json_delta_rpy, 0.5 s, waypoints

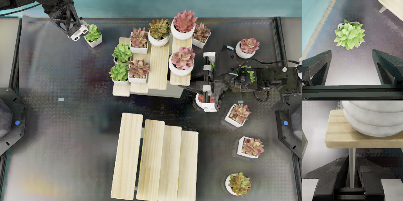R 97 -77 125, 7 92 -38, 100 -7 1, 7. L 272 214 132, 21 -29 -93, -82 -57 -1, 60. Camera -166 21 811, 29 -2 -96, 1 -100 2

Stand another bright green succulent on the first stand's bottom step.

{"right": {"grip": 0.00}, "left": {"position": {"x": 18.8, "y": -13.5, "z": -68.2}, "rotation": {"roll": 0.0, "pitch": 0.2, "yaw": 0.5}, "grip": 1.00}}
